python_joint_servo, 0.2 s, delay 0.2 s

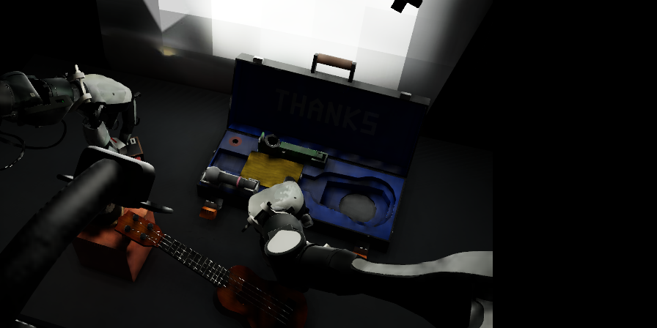R joints -33 -76 52 -102 -42 29, 410 -81 19, -10 35 -93, 95 31 1, 27, tips -48 -98 66, -48 -44 70, -30 -74 2, -42 -74 -12, -52 -71 -29. L joints 47 -51 78 7 -4 34, 487 254 84, -18 -35 -92, 98 -14 -14, 16, tips 12 -90 76, 12 -47 77, 18 -73 14, 36 -72 6, 55 -70 -2. Camera -148 -204 938, 60 20 -77, 31 -95 0
right.servo_j([-0.581, -1.325, 0.913, -1.776, -0.740, 0.499])
right.gripper.move(0.027)
right.move_thumb(-0.048, -0.098, 0.066)
right.move_index(-0.048, -0.044, 0.070)
right.move_middle(-0.030, -0.074, 0.002)
right.move_ring(-0.042, -0.074, -0.012)
right.move_little(-0.052, -0.071, -0.029)
left.servo_j([0.826, -0.896, 1.355, 0.123, -0.079, 0.590])
left.gripper.move(0.016)
left.move_thumb(0.012, -0.090, 0.076)
left.move_index(0.012, -0.047, 0.077)
left.move_middle(0.018, -0.073, 0.014)
left.move_ring(0.036, -0.072, 0.006)
left.move_little(0.055, -0.070, -0.002)

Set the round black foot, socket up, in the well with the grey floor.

right.servo_j([-0.510, -1.264, 0.852, -1.662, -0.728, 0.397])
right.gripper.move(0.004)
left.servo_j([0.759, -0.970, 1.497, 0.942, -0.154, -0.165])
left.gripper.move(0.000)
left.move_thumb(0.012, -0.091, 0.076)
